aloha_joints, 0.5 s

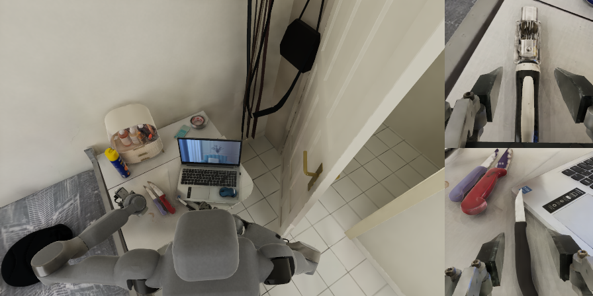R joints -53 54 -25 123 31 -34 11, 350 109 37, 51 70 -50, 81 -59 0, 45. L joints 10 -9 47 -119 -121 -12 -75, 416 486 45, 41 49 -77, 77 -64 0, 52. Camera -93 -30 1335, 53 -3 -85, -5 -100 0
[0.174, -0.161, 0.824, -2.074, -2.106, -0.206, -1.308, 0.59, -0.933, 0.938, -0.435, 2.143, 0.539, -0.589, 0.198, 0.51]

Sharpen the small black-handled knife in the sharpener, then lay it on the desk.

[0.192, -0.177, 0.839, -2.040, -2.089, -0.215, -1.279, 0.57, -0.896, 0.936, -0.508, 2.104, 0.557, -0.539, 0.245, 0.38]
